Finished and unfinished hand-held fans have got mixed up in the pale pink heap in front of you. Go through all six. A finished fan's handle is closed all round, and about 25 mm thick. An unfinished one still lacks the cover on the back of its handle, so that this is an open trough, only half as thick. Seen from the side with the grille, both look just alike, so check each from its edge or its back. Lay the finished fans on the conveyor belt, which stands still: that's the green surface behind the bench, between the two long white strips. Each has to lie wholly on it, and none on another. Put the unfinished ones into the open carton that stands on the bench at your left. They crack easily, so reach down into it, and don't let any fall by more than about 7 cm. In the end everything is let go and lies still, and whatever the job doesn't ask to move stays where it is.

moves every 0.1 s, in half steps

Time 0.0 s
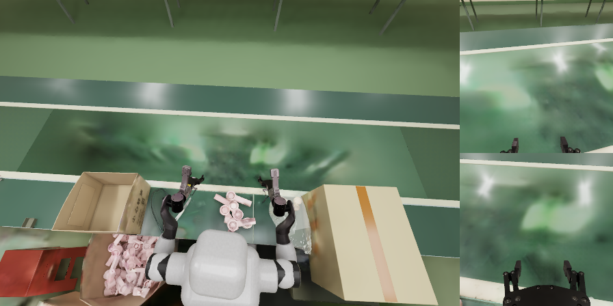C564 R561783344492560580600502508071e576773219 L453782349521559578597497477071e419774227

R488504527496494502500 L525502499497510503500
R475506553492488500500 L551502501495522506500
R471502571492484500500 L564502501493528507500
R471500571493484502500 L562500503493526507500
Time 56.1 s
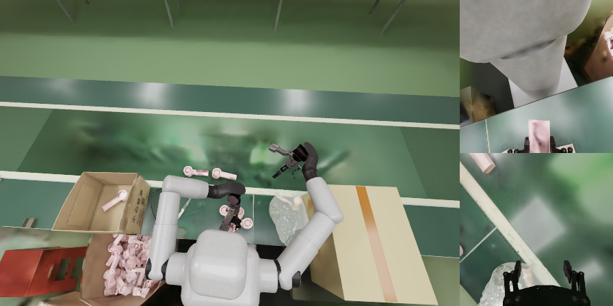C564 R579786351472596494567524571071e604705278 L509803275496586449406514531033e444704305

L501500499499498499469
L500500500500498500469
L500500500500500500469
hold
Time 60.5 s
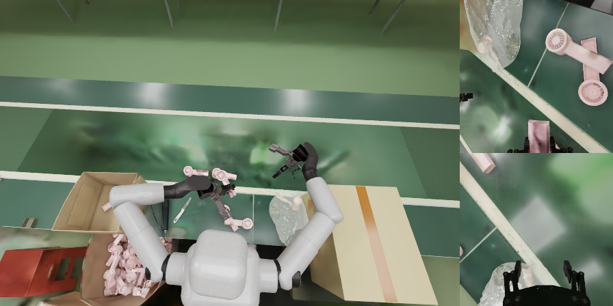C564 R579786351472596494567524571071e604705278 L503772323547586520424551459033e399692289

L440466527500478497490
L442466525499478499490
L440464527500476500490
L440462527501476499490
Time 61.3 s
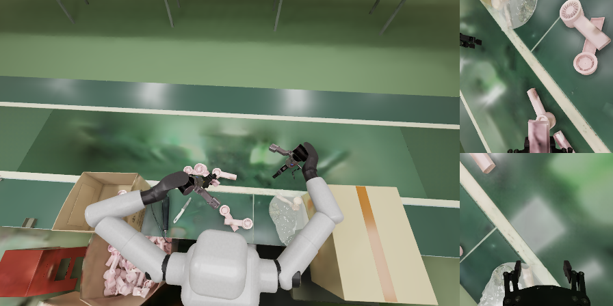C564 R579786351472596494567524571071e604705278 L479759333540586533442552437033e384691273

L439464525501478499490
L437466524501476499490
L437466524501476499490
L437468521501476499490
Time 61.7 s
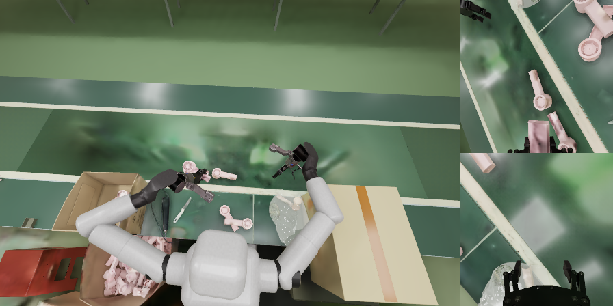C564 R579786351472596494567524571071e604705278 L466753337534585540453552429033e379692266

L436468520503476500490e479518464
L434470518503476500490e480520465
L436474514503474497490
L433474514503474497490
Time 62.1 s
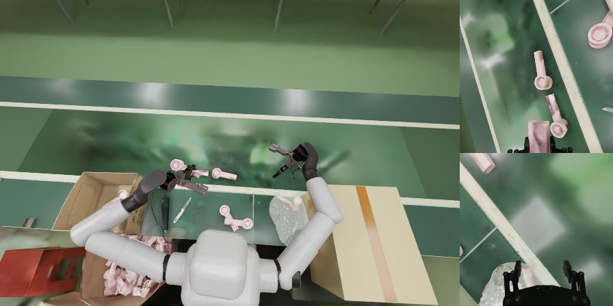C564 R579786351472596494567524571071e604705278 L455749340528585546465553423033e375695259

L434472513504474498490
L431474513506474500490
L431476510506474500490
L432478509504474498490
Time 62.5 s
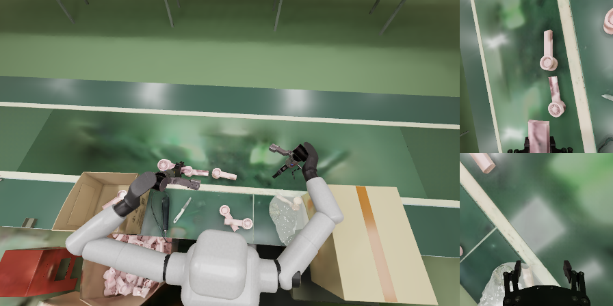C564 R579786351472596494567524571071e604705278 L439743343517583553482556419033e372698251

L432478506506474497490
L429478506507472498490
L429480503506472500490
L431482502506472500490
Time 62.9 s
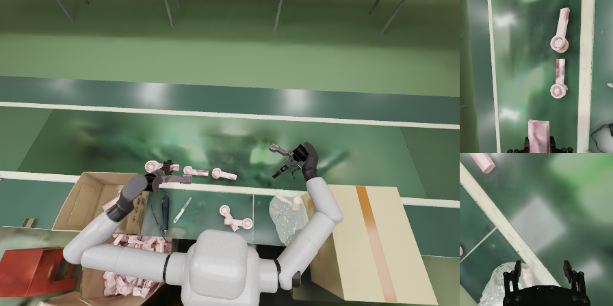C564 R579786351472596494567524571071e604705278 L426740343508581558496558419033e371701245

L429484500507472498490
L431486499507472498490
L429486497507472498490
L430486496507474498490
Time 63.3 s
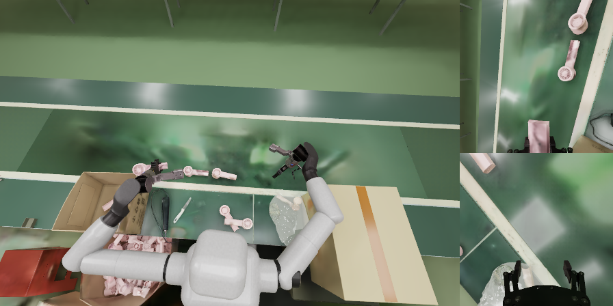C564 R579786351472596494567524571071e604705278 L410737343495578563515563423033e370704239

L429488495507472498490
L428488493507472498490
L428488493507472498490
L426488492506472497490
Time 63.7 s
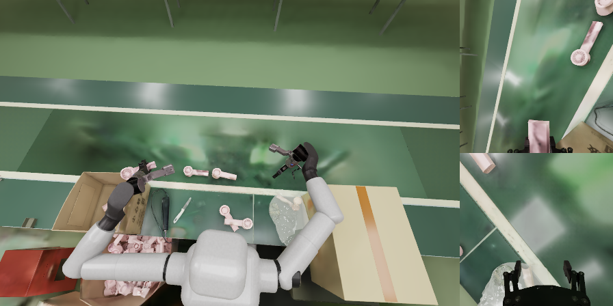C564 R579786351472596494567524571071e604705278 L395735342483575564530566431033e369708233

L429490489504474498490
L429488486504476498490
L428490483504478496490
L430490482504478496490e502496472
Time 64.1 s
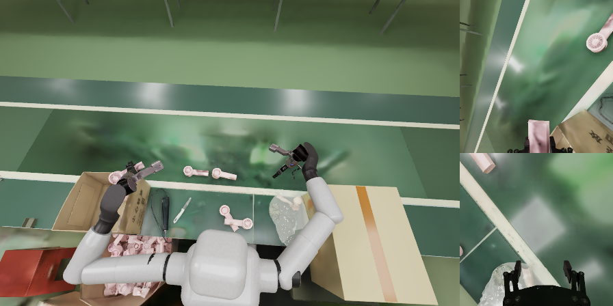C564 R579786351472596494567524571071e604705278 L381733339474573563542567439033e369710229

L430490479501478496490e502492472
L428496475498480496490
L431496475500482494490
L432494470500484494490
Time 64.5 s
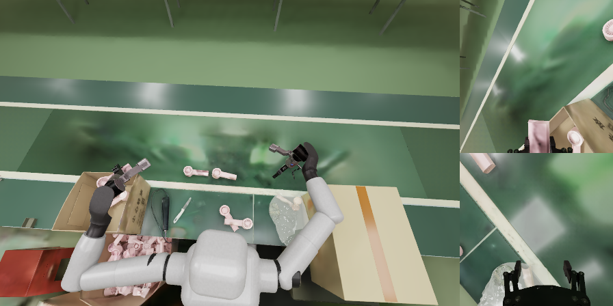C564 R579786351472596494567524571071e604705278 L367732334468574559552566445033e370710224

L432492468498484493490
L435492467498486493490e504488469
L438492465498488493490e504484466
L433496458495490493490
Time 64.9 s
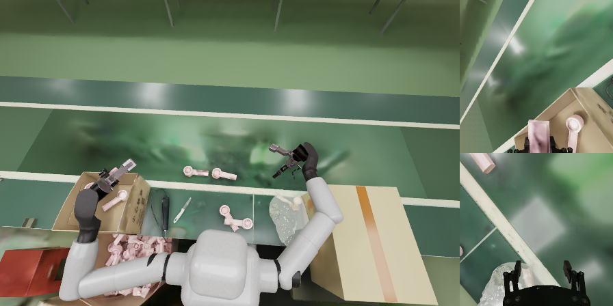C564 R579786351472596494567524571071e604705278 L356730328467576556559563449033e371709219

L437496459495492490490
L439496457497492489490
L439496457497492489490e507478471
L439496457495492490490e506470473
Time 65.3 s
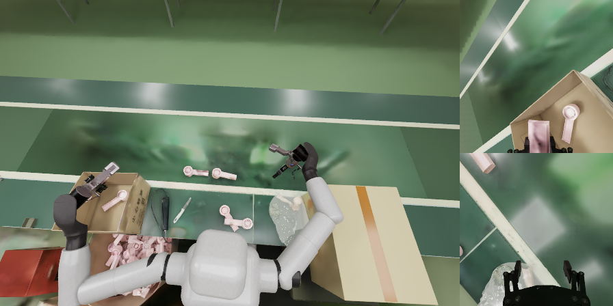C564 R579786351472596494567524571071e604705278 L345730320470580552566557450033e372708213

L437508456493492490490
L443520456492492488490
L446524458492492488490
L457542466491496486490e505470488
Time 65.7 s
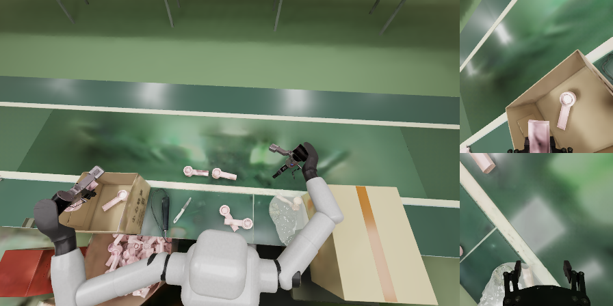C564 R579786351472596494567524571071e604705278 L332733311475585546573548451033e373705210

L468560473490498488490e504464490
L466564472487496491490
L481570480488498489490
L491574489491500489490
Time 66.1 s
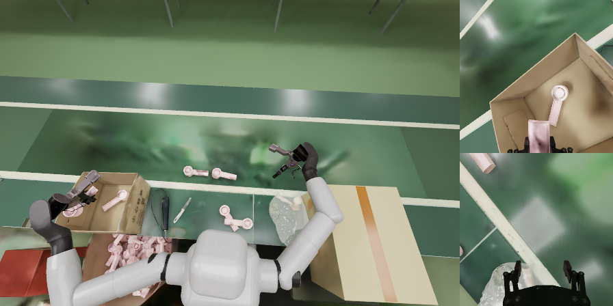C564 R579786351472596494567524571071e604705278 L327746307481590540577539449033e373701210

L497576492490502491490e498484511
L495574493490502491490e496480516
L494578489488500492490
L495576490490500491490
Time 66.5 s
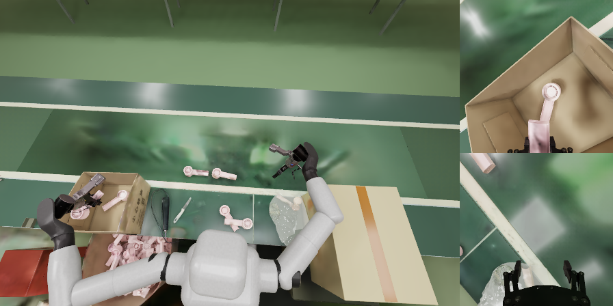C564 R579786351472596494567524571071e604705278 L326760306487593534579531446033e372699213

L497576492491502489490
L495576493491502489490
L497576492490500491490
L497576494490500491490e492498539
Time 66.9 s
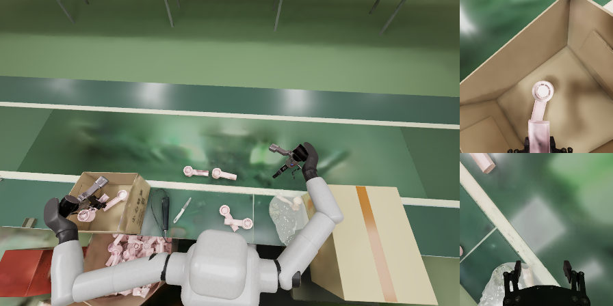C564 R579786351472596494567524571071e604705278 L326773305493595530580523444033e371700217

L497576494490502491490e493498543
L494576489488502492490
L497576489490502491490
L497576492490500491490
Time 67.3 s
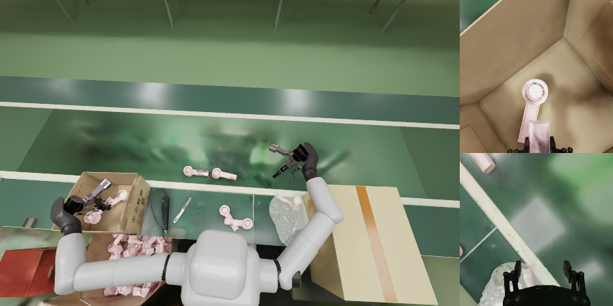C564 R579786351472596494567524571071e604705278 L325789303501597523581513442033e370701227

L495570493493500493490
L497558494496500496490
L498548493
L500528497
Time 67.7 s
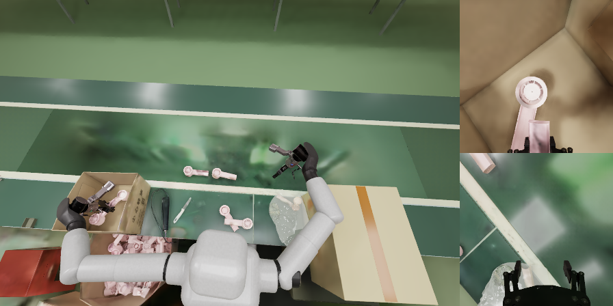C564 R579786351472596494567524571071e604705278 L325800303503598521581509442033e369704233

L500522497497502500490
L500522500
L501526499
L501522499
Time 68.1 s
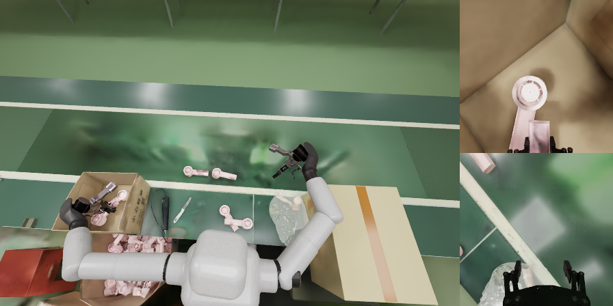C564 R579786351472596494567524571071e604705278 L324804303503598520581509441033e369705235

L501518499
L501516499
L501516499
L500516500
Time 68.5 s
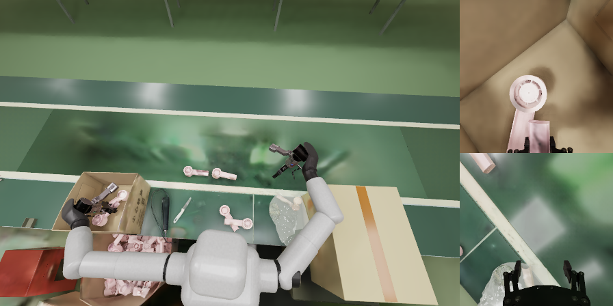C564 R579786351472596494567524571071e604705278 L324807303503598520581509441033e369706236

L501512501
L501506499
hold
hold
hold
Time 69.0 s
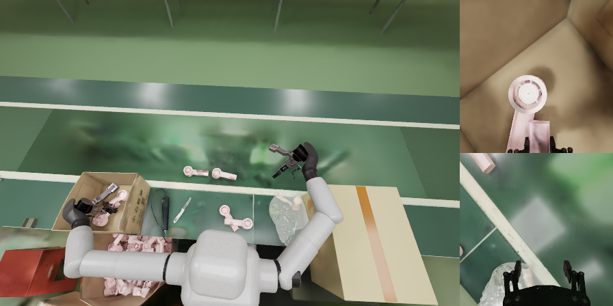C564 R579786351472596494567524571071e604705278 L324808303503598520580509441033e369706237

L500500500500500497520
L500500500499500499520
L500500500500500500518
L503500503500500500505
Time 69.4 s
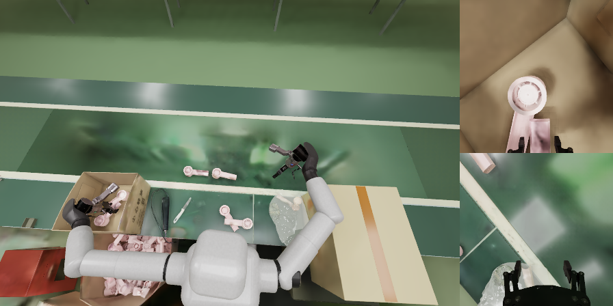C564 R579786351472596494567524571071e604705278 L325808302504598519580508441051e369706237

hold
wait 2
L499460499
L498418496501500501500
L496386507507498510500
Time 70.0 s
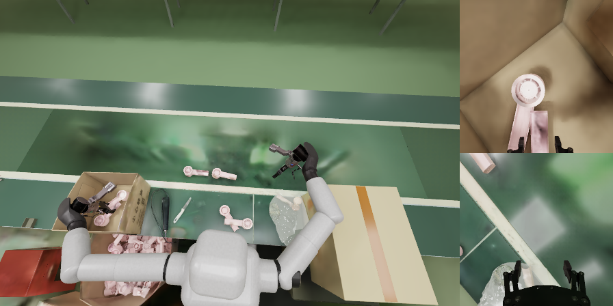C564 R579786351472596494567524571071e604705278 L324798301502598518580509441051e369703232

L498380517511498515500
L502376524512498516500
L502376521511498518500
L502376521511498521500
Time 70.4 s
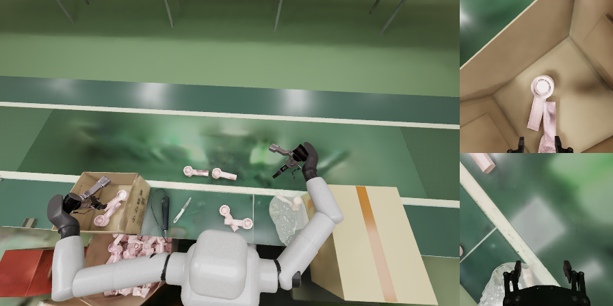C564 R579786351472596494567524571071e604705278 L324777304491597523580521443051e370699221

L501376523511500521500e510466468
L502376521511500521500e509464476
L499380516508498521500
L499380516509498519500
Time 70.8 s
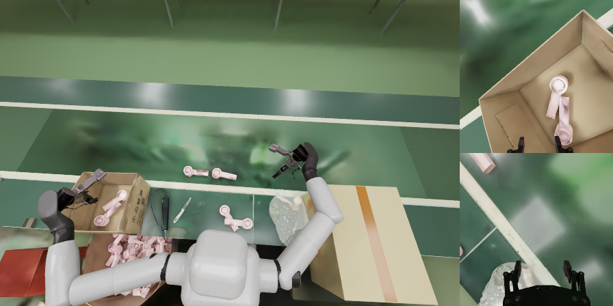C564 R579786351472596494567524571071e604705278 L323750308475592530576538447051e372694216

L499378518509500519500
L500426511506500511500e506476497
L502474507e504480498
hold
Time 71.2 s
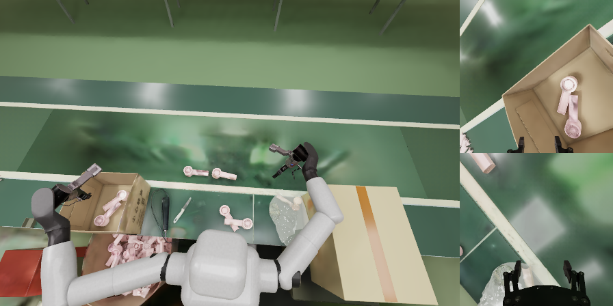C564 R579786351472596494567524571071e604705278 L323738310469589533573544448051e373691215

hold
hold
hold
L525496517504504501506
L550494532508508500506
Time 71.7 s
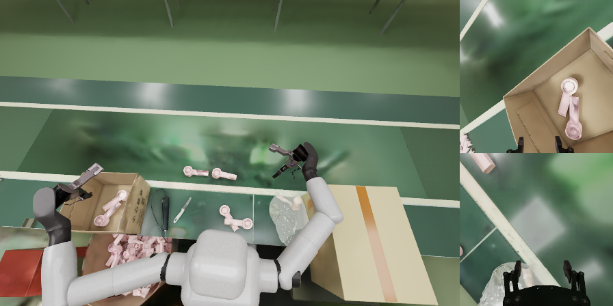C564 R579786351472596494567524571071e604705278 L324737311469589534573545448053e373690215

L564494540511510500500
L561492540511510500500
L563492538510510498500
L563494541510510498500e500498503
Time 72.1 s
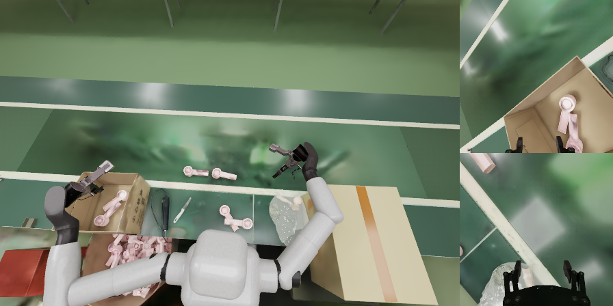C564 R579786351472596494567524571071e604705278 L337735319472586543570549447057e373692214

L564494542511510500500e499498504
L561494540510510501500
L564494540508512500500
L567496540510512498500
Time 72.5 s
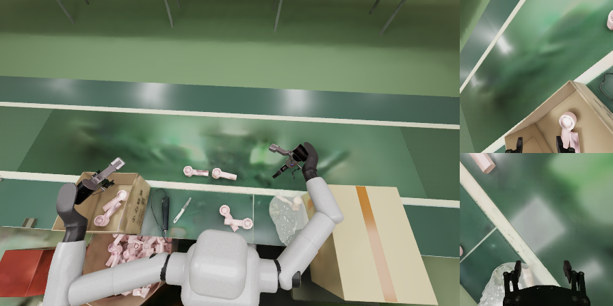C564 R579786351472596494567524571071e604705278 L349734327475583550566552446057e372692216

L567496540510512498500
L567500537507512498500
L569504534506512497500
L571504532507512495500
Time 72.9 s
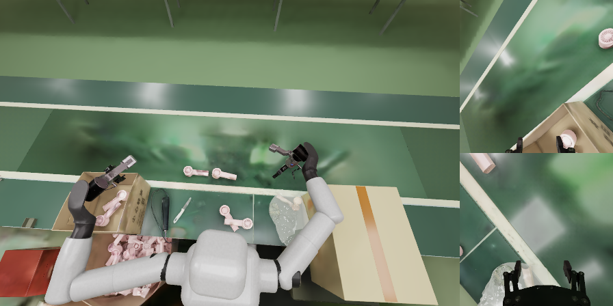C564 R579786351472596494567524571071e604705278 L363734335482580558562555444057e371695219

L571506529506512497500
L571510527506512497500
L573514524504514496500
L572516522501514496500
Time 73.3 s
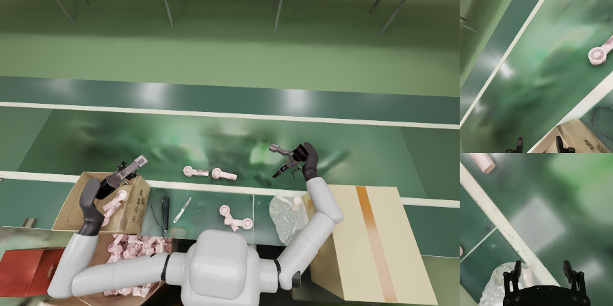C564 R579786351472596494567524571071e604705278 L377735340489578562559555441057e370697223

L572518520500514494500
L573520518500514494500
L571524514500514494500
L573526512500514494500
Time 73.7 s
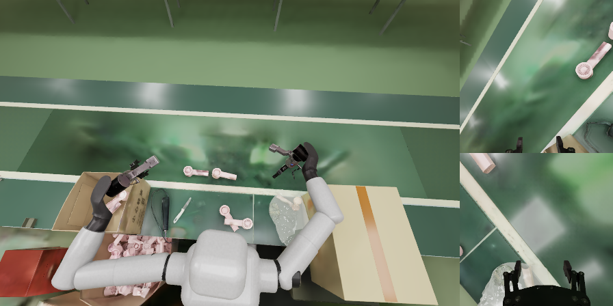C564 R579786351472596494567524571071e604705278 L391739344497578563555553436057e370700228

L571528508497514494500
L571530505495516493500
L572532504495516493500
L571532503495514493500
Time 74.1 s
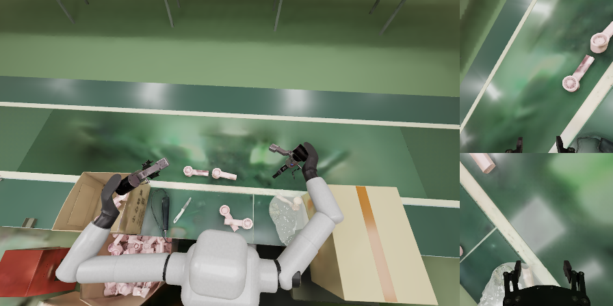C564 R579786351472596494567524571071e604705278 L404745345507579561551550430057e369702233

L572534498494514495500
L569534496494514495500
L571534494491516495500
L570534491491516495500
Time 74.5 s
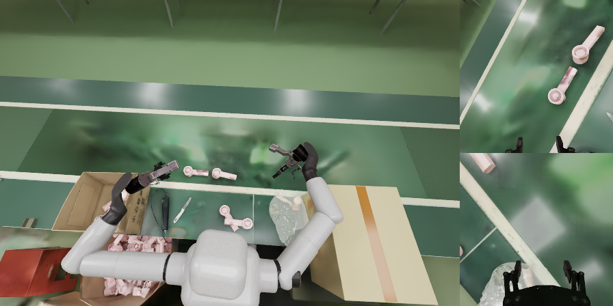C564 R579786351472596494567524571071e604705278 L418751345516581556545545423057e369705238

L569534487491514495500
L567534483491514495500
L569532481490514496500
L568532479490514496500
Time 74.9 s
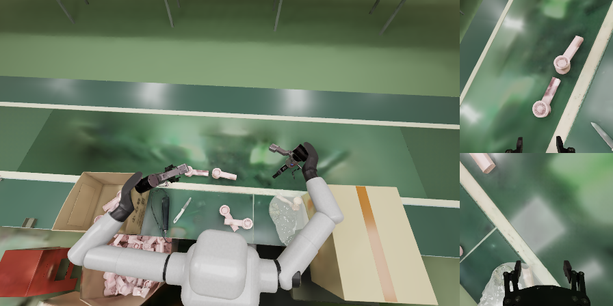C564 R579786351472596494567524571071e604705278 L431757342524583550539539416057e370708244

L567532474488514495500
L565534470487512496500
L565532467487512496500
L565532465489514498500
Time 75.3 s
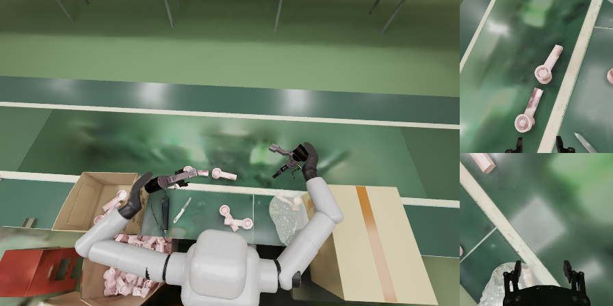C564 R579786351472596494567524571071e604705278 L444763336530586541533531411057e372711251

L561532463487514499500
L562532462486512498500e514530535
L561528461486512498500e516530533
L560528458486512498500
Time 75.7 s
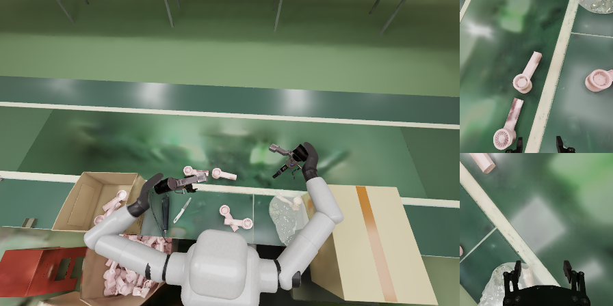C564 R579786351472596494567524571071e604705278 L454768330533589531526523406057e374716256

L557526455487512499500
L556530454486512501500
L556528454486512501500
L556526454486512498500
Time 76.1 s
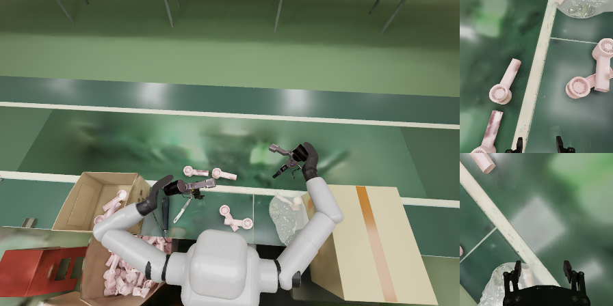C564 R579786351472596494567524571071e604705278 L466774320536592519518513403057e378720264

L555526452486512498500
L554528449484512499500
L556528451486512501500
L555528452486512501500
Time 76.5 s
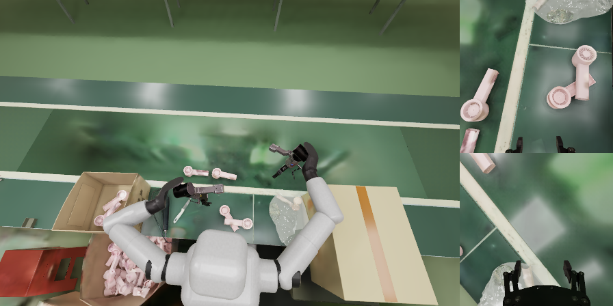C564 R579786351472596494567524571071e604705278 L477779311537593507511503401057e383725270

L555528452486512501500e530510538
L555528452484510499500e533510538
L552526455486510501500
L552526455486512501500
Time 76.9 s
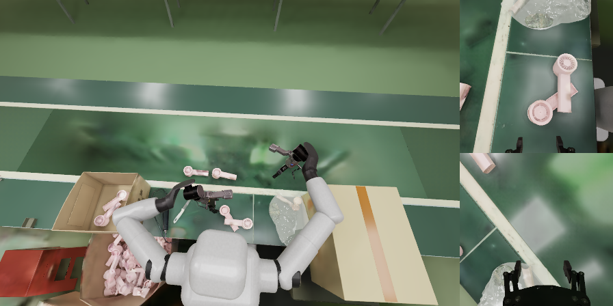C564 R579786351472596494567524571071e604705278 L486784303538592495505493400057e388727277

L550526457487512502500
L552526455486512501500
L550526457489512500500
L552526455489510500500
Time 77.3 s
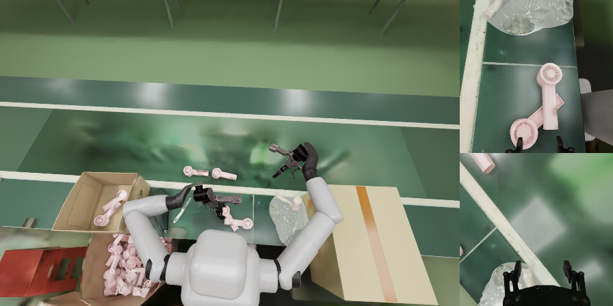C564 R579786351472596494567524571071e604705278 L496789294537592484497484401057e396728284

L552530455495510506500e553482549
L548528463502508510500e560470553
L530516479505506507500
L523514483509506508500
